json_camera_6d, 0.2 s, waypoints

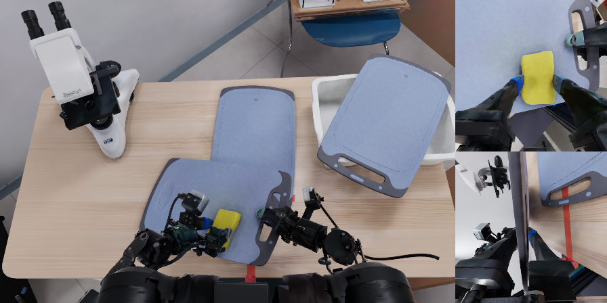R 78 146 865, -76 -24 60, 44 49 75, 7. L -18 178 868, 64 -4 76, 75 23 -62, 51. Camera 994, -6 -40 -91
{"right": {"position": [0.078, 0.146, 0.865], "rotation": [0.473, -0.838, 0.273, 0.438, 0.492, 0.752], "gripper": 0.007}, "left": {"position": [-0.018, 0.178, 0.868], "rotation": [0.153, -0.971, -0.182, 0.749, 0.234, -0.620], "gripper": 0.051}}

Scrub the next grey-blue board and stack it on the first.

{"right": {"position": [0.078, 0.145, 0.865], "rotation": [0.472, -0.837, 0.277, 0.431, 0.493, 0.755], "gripper": 0.000}, "left": {"position": [-0.057, 0.180, 0.894], "rotation": [0.118, -0.984, -0.136, 0.799, 0.176, -0.575], "gripper": 0.010}}
